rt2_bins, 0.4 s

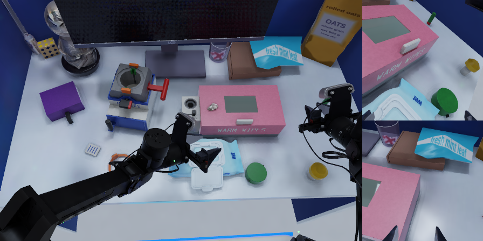R 372 -381 199, 85 15 -50, 17 -99 0, 33. L 300 -86 146, 38 -87 -33, -72 -50 48, 82. Camera 7 20 851, 46 -5 -89, -6 -100 2

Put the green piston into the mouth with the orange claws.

0 128 128 128 128 128 128 157 118 106 117 167 114 91 12
